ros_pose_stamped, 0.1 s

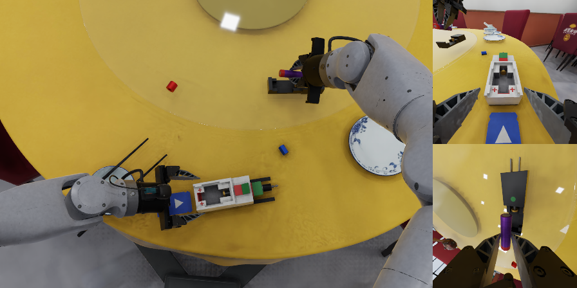R 595 -192 108, 33 42 -84, -93 0 -37, 17. L 295 10 38, 20 -85 -49, -97 -23 0, 81. Camera 130 -48 940, 31 3 -95, 8 -100 0
right_pose: {position: {x: 0.5947, y: -0.1922, z: 0.1077}, orientation: {x: -0.708, y: 0.649, z: 0.019, w: 0.278}}
right_gripper: {position: 0.0175}
left_pose: {position: {x: 0.2953, y: 0.0101, z: 0.0381}, orientation: {x: 0.678, y: -0.533, z: 0.398, w: 0.314}}
left_gripper: {position: 0.0811}

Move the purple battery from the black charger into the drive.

right_pose: {position: {x: 0.5948, y: -0.1923, z: 0.1078}, orientation: {x: -0.708, y: 0.649, z: 0.019, w: 0.278}}
right_gripper: {position: 0.0026}
left_pose: {position: {x: 0.2944, y: 0.0101, z: 0.0332}, orientation: {x: 0.678, y: -0.534, z: 0.396, w: 0.315}}
left_gripper: {position: 0.0825}
